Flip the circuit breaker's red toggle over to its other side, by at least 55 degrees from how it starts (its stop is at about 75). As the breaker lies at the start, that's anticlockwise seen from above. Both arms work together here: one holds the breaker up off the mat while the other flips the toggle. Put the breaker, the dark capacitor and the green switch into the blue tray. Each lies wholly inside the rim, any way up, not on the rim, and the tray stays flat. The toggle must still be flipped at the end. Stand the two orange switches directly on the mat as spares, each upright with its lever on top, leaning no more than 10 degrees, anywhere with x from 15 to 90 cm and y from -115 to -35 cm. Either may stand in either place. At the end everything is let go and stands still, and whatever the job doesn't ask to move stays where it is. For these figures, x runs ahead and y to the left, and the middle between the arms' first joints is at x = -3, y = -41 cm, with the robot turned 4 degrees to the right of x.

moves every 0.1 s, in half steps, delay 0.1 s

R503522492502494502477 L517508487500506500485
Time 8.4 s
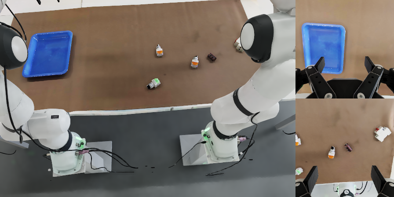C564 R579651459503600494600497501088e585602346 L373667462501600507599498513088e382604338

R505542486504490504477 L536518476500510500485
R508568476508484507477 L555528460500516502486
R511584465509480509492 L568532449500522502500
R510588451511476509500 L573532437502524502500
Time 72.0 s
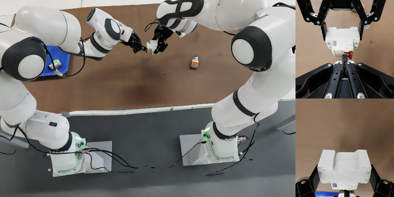C564 R500718433453588493513500401079e576603345 L490717431564576509514500401000e398607340

L502504502
L502504500
L502504500
L502504500
L488502503
L474500506
L467500508
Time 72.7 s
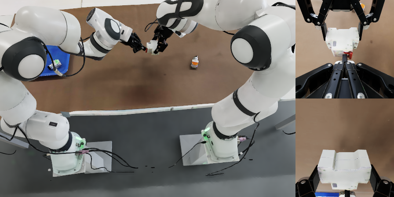C564 R500718434453588493513499401079e576603345 L489717431564576508513499401000e398607340

L463498509
R502504494 L469494510502498500540
R503506490 L473492508502496502540
R505508490 L479490509502496502540
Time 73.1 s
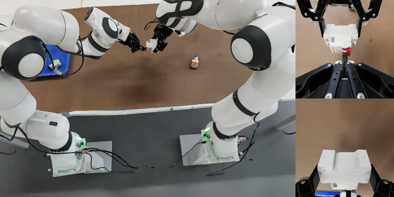C564 R499718434452588494512500401079e576603346 L487718431565576507512498401012e398607341

R505506490 L483492507502496502540
R503504490 L491492507504496502540
R503502492 L497494510504496502540
R503502492 L509496513504496502539
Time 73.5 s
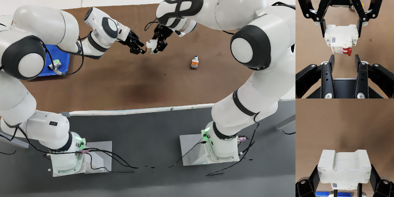C564 R500718434452588494512500401079e576603346 L488717431565575506512498401067e398607341

R503502492 L517498513504496502527
R503500492 L519500515502494502514
R502500494 L517504517502494504500
R502498496 L513508521502492504500
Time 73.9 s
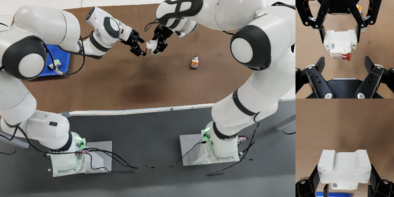C564 R500719433453588493513499401079e576603346 L492717430566575505510498401088e398607341

R502496498 L511508521502492506500
R502496500 L509508521504490506500
R504496500 L507508521504492506500
R504496500 L507508519504492506500
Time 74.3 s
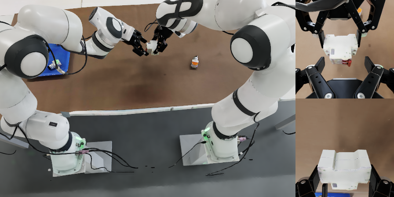C564 R500719433453588493513499401079e576603346 L494717431567574505510498401088e399608343

R502496500 L501506518504492506500
R504496500 L497504520504492506500
R504496500 L493504520504492506500
R504496498 L491504519504490506500
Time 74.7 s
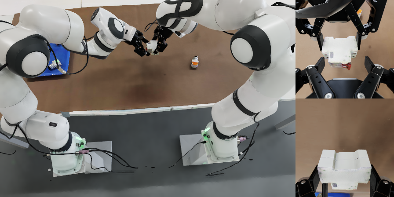C564 R499719433453588493513499401079e576603345 L496717431567574505510498401088e400608344

R504498498 L491504519504490506500
L491504517502492506500
R504502498 L491504513502494506500
L493504508502496504500
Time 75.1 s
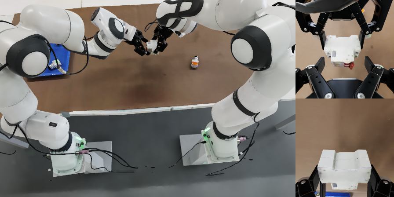C564 R500718433453588494513500401079e576603345 L495718432565575508513499401088e400608344

L496502506
hold
hold
hold
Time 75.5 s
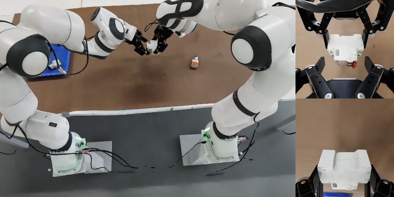C564 R500718433453588493513500401079e576603345 L494718433564576509514500401088e400608344

hold
L498500500500500500460
L498500500500500500460
L498500500500500500460
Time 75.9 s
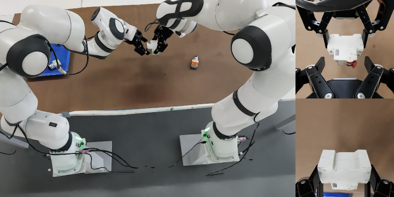C564 R500718433453588493513500401079e576603345 L494718433564576509514500401065e400608344

L498500500500500500460
L498500500500500500460
L498500500500500500460
L498500500500500500460
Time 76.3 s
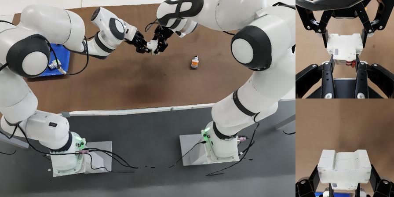C564 R500718433453588494513500401079e576603345 L495718433564576509514500401046e400608344

L498500500500500500460
L498500500500500500460
hold
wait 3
R498500498500500500514
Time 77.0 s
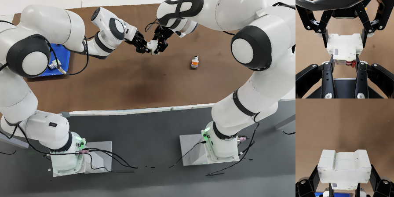C564 R500718433453588494513500401079e576603345 L495718433564576509514500401046e400608344

R498500498500500500510
R498500498500500500510
R498500498500500500508
hold
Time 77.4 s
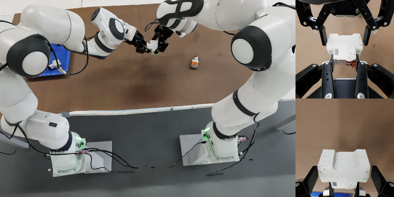C564 R500718433453588494513500401088e576603345 L494719433564576509514500401046e400608344

L504496498
R498504500 L504494498
R498504500 L504494498
R498504500 L504494498
R498504500 L504494498
L504494498
R520502503 L480492497
R540498505 L456490495
R560498504500486496500 L428488495
R576496501500470494500 L404488491
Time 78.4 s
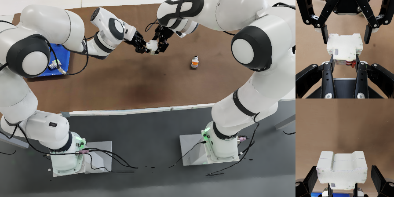C564 R503719433454588493515500401088e577603345 L492718434564576509514500401046e399608343

R582494498500458494485 L391488488
R579492496500452494485 L384488490500500496490
R572492499500450496485 L389490488
R568494499500448498500 L395492487498500494490
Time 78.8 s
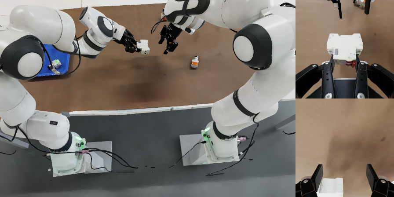C564 R515719431460590483537498407073e578602345 L476718435564577509514500401046e395606339

R566498501498448500500 L399494489499500492490
R566500501496448500500 L401494489501500492490
R566504503496448502500 L400494491501500492490
R564510507494448504500 L400494491501500492490
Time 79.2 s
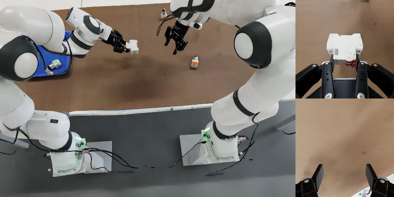C564 R525719428467590472560497420073e580603346 L461719435564576509514500401046e392604336

R564514507492448505500 L402492491501500492490
R566516509490450505500 L404492491501502492490
R566516509489450507500 L404492491501502492490
R563516510489450509500 L404494491502502494490
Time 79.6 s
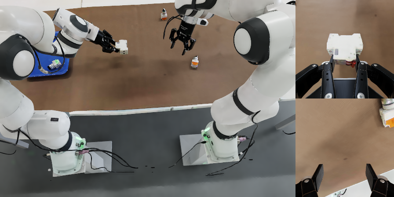C564 R535720425475589461579496439073e581604349 L447720436566575509515499401046e389603334

R564514508487450511500 L402496491502502494490
R566514509487450511500 L401496489
R559514510487454511500 L401496487
R553514512487458511500 L401496489500504496490
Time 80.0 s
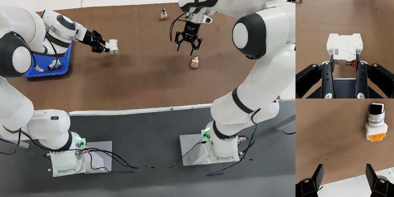C564 R546721423483585450593497463073e581605354 L431720438567574510515500401046e386603334

R541512513489468511500 L403496489500504494490
R531510514491476509500 L403496489500502494490
R521508516494484506500 L404496491500502494490
R513506517496490504500 L404498493500504494490
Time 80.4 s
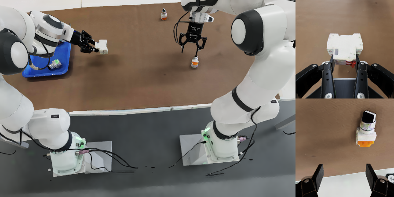C564 R550722423486583445596499474073e582606357 L418721438568573510516500401046e384603334

R509506517496494502500 L406498495500504494490
R507506517 L406498501500504494490
R507506517 L407502505500504494490
R507506519 L407504507500504494490
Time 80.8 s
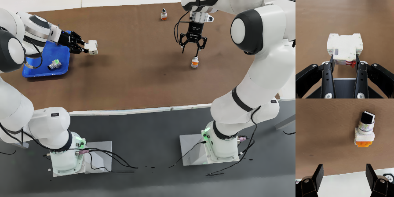C564 R550722423487582445597499475073e582607359 L404720437568572511516500401046e380603334

R505506516 L407508509501504492490
R503506512 L405510509501504492490
R502504506 L403510511501506492490
L403510511501506492490
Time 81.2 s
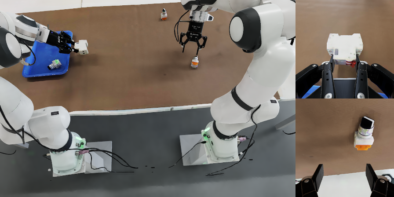C564 R551723425487581443597500476073e582608361 L390721438569571511516500401046e377605337

L405510511501506492490
R500496498 L405510509499504492490
R500496496 L405510509499504492490
R500496496 L403508509501504492490
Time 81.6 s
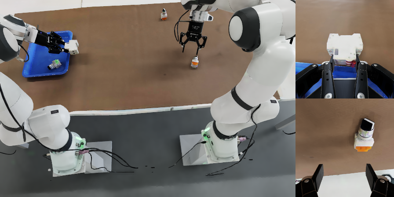C564 R551723425487581443597500476073e582608362 L374722439570570511516500401046e371607342

R500496496 L403508509501506492490
R500496496 L403510509501506492490
R500496496 L403512509501506492490
R500496496 L403514509500506494490
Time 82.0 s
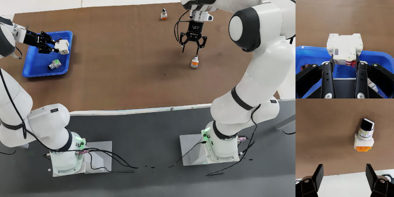C564 R551723425487581443597500476073e582608362 L359722440571569511516500401046e366611347

R500496496 L403514507500506494490
R500496496 L403516507501506492490
R500498496 L407524507501504492490
R500500496 L415530506501504492490
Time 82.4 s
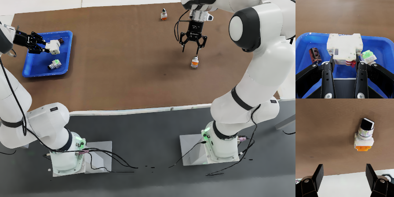C564 R551722425487581443597500476073e582608361 L346724441572569512516500401046e360615352

R500502496 L438530504501506492490
R500502496 L458536503500506494490
R500502496 L474538500500506494490
L484536499500506494490
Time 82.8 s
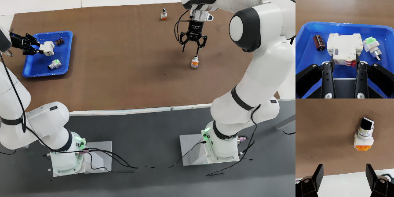C564 R551722425487581443597500476073e582608361 L339729442572568511516499401046e356619355

L488526497500506494490
L490524497502504496490
L492520495502504496490
L492520495502504496490
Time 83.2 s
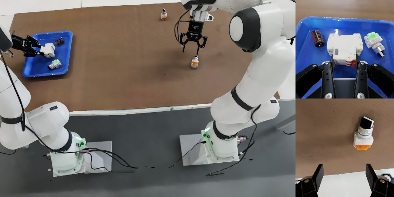C564 R551722425487581443597499476073e582608361 L339732442573568510515499401046e354621358

L492518495
L492520497
L490522497
L490522499
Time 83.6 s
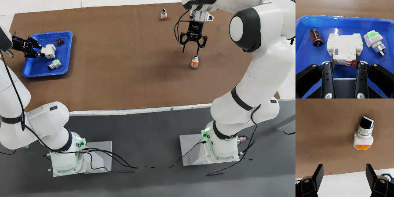C564 R551722425487581443597499476073e582608361 L339734442573567510515498401046e354622358

L490520499
L490516501
L492512501
L492510501
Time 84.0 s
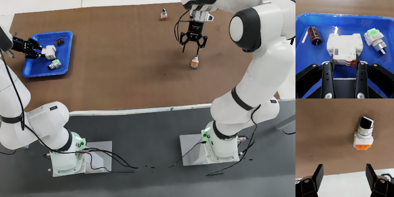C564 R551722425487581443597499476073e582608361 L339736442573567509514498401046e353623359

L492508501
L492508501
L494508502
L496506502
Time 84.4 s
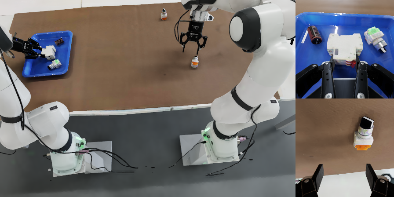C564 R551722425487581443597500476073e582608361 L338737441573567510514499401046e353623359

hold
L504498502
L506494502
L506492502
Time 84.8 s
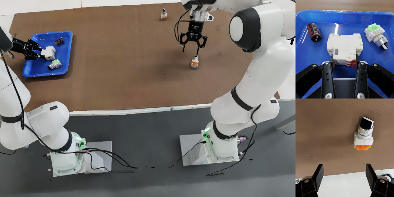C564 R551722425487581444597500476073e582608361 L337738442573567510513499401046e352624360

L504492500
L504494498
L502494498
L502496500
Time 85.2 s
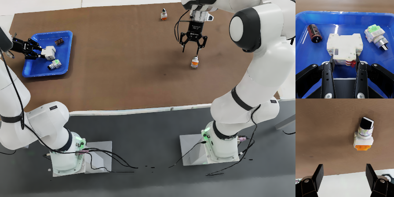C564 R551722425487581444597500476073e582608361 L338737442574567509513499401046e352624360

L502496500
hold
hold
R517508493 L502498500500500500540
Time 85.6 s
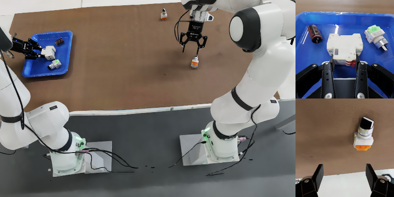C564 R551722425487581444597500476073e582608361 L338737442574566510514499401046e352624360

R533514486 L502498498500500500540
R549532481 L502498498500500500540
R562544478 L500500498500500500534
R553554482 L498502498500500500522
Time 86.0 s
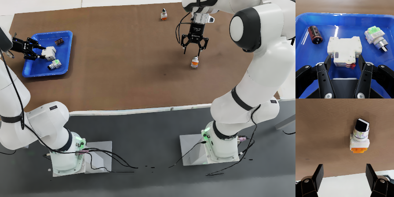C564 R555727423488582443597498476073e582608361 L338736442575566510513500401076e352624360

R541562485 L498504498500500500509
R525556492 L492488497
R512552497 L488474497
R508544503 L480456497
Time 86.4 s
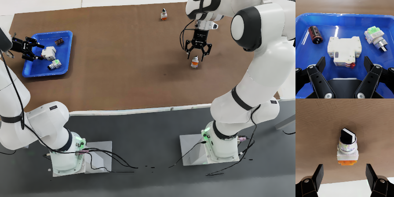C564 R560734420487582444597498475073e583608362 L338735442575566510514500401085e352623359

R508540507 L474442494
R505530508 L472434494
R505520508 L472432492496500504500
R505514508 L479440490494500506500
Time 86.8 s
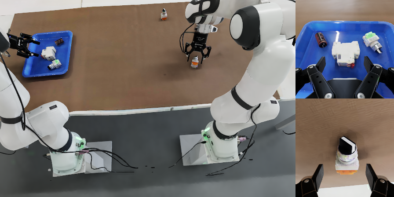C564 R560738420487582444597498475073e583609363 L335725442576564512514503401085e352621356

R505510508 L483448489492500505500
R505508508500498504460 L489464487492500505500
R505508508500498504460 L491476487492502505500
R506488506498500502460 L491490485490502505500
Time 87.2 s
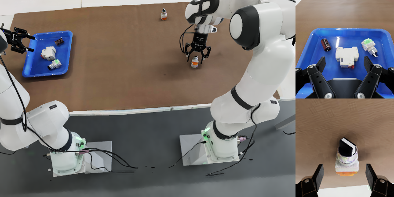C564 R560738420487582445597499476057e583609363 L334717443576564513515503401085e353619354

R506472506498500502460 L491500487490502505500
R504466506498500502460 L491506487490502505500
R502456504498500502463 L491508487492502505500
R502450500498500502463 L491510487492502505500
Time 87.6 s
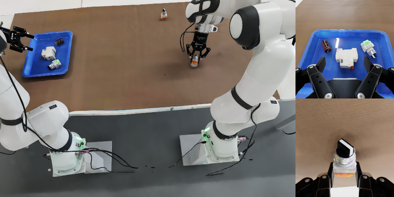C564 R560737422487582445597500476038e583609363 L334716442576564512514503401085e353619353

R502446496498500502463 L491510487492502505500
R502448494 L493508491494500504500
R503450492 L494504496
R503452492 L498504500
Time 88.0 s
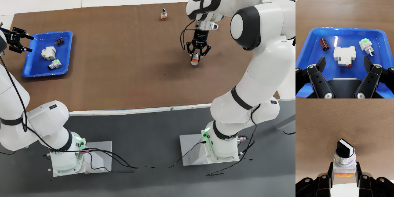C564 R560733422487582445597500476038e583608362 L332717441575566511514500401085e353619353

R503452492
R502454494 L502502502
R502460494 L502502502
R502466494
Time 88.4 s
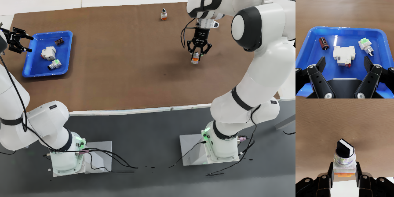C564 R560731422487582445597500477038e584608361 L332717441574566510514500401085e353619353

R501470492
R501474492
R500476494
R500484496
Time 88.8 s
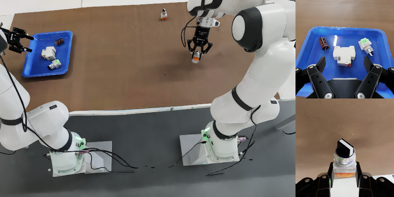C564 R561728422487582444597500477038e584607359 L332717441574566510514500401085e353619353

R498492498
hold
R496502498
R496504498
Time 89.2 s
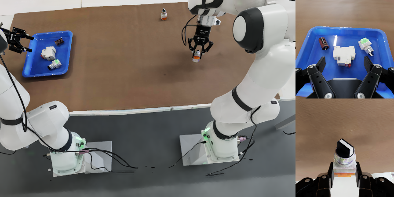C564 R561727421487582444597500477037e584607358 L332717441574566510514500401085e353619354

R496504498
R496504498
R496504498
R496504498
R496504498
R496504500
R496504500
R496502502
R496502502
R498502502
hold
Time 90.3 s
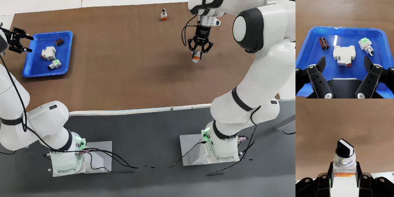C564 R560727421486582444597500476037e584607358 L332717441574566510514500401085e353619354

hold
R497504516513504489490
R494504530526506478490
R493502540536508468490
R495496538543504463490
R500490534545504461490
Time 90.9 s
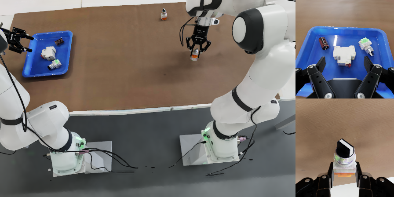C564 R558729428493590457595492468037e582606355 L332717441574566510514500401085e353619354

R504486534547504461490
R508486535549504461490
R507488537549506463490
R505488536551506463490
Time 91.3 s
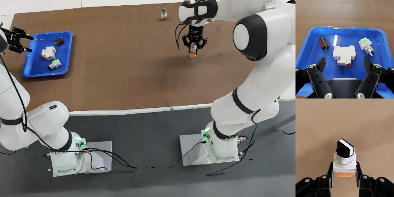C564 R557729434506597475591484461037e581604350 L332717441574566510514500401085e353619354

R503488538551506465490
R501488538550504467490
R501486540550504467490
R499484540550504469490
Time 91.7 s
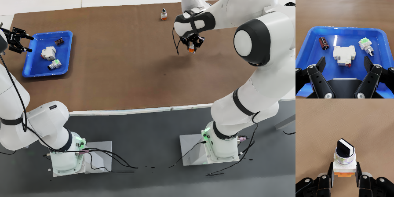C564 R557729441524597500584479450037e580603347 L332717441574566510514500401085e353619354

R497484542552506472490
R495484544552504474490
R493484544552504474490
R491486545552504474490
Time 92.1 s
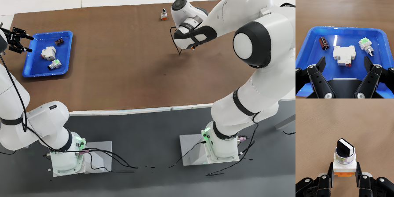C564 R557728446537591519579480442037e578603346 L332717441574566510514500401085e353619354

R487490547552502476490
R485498549552502478490
R484504551552502478490
R486508551552502476490
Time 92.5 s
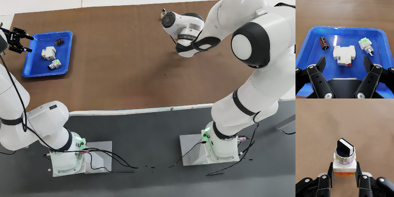C564 R556728452547578540574489434037e576604348 L332717441574566510514500401085e353619354

R484508553552502476490
R480514553548502477490
R478516553541500481490
R479512549531498486490
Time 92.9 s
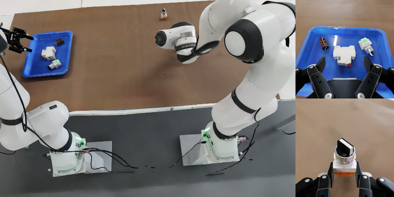C564 R557731455557562554571497429037e573606355 L332717441574566510514500401085e353619354

R481512543521496491490
R483508537515494493490
R486504533510494495490
R486498531508494495490
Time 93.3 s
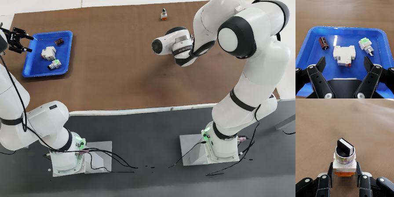C564 R556736457558559556570499429037e571609360 L332717441574566510514500401085e353619354

R486498529508494495490
R488500529508494495490
R488500527508492495490
R488500527508492495490
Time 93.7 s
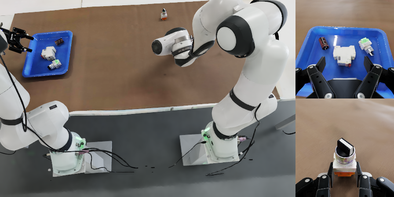C564 R556737457558559556570499429037e570610361 L332717441574566510514500401085e353619354

R488500527508494495490
R488496527508494495490
R488492529508494495490
R488490529508494495490
